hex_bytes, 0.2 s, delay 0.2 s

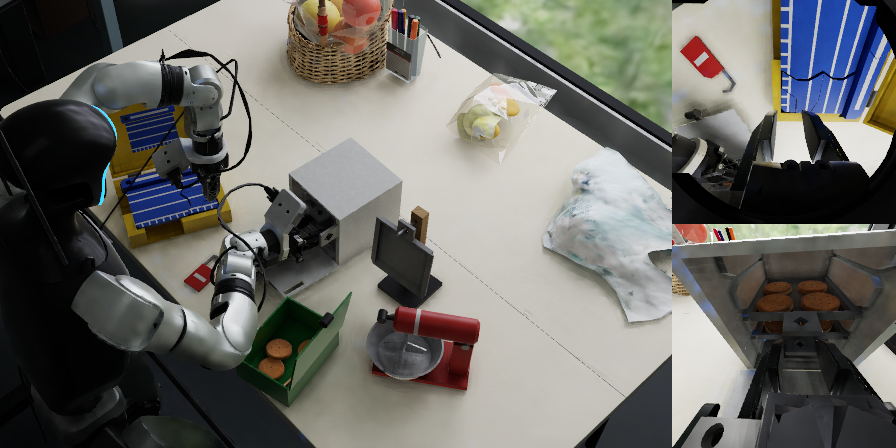R -25 1158 974, 73 30 61, 64 -1 -77, 34. L -213 1128 1028, -9 100 -3, -34 0 94, 28. Camera 1200, 0 76 65, 100 0 0

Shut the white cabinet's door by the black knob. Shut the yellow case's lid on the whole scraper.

8067FB8027FF7FD7F770F800800800800800800AAA
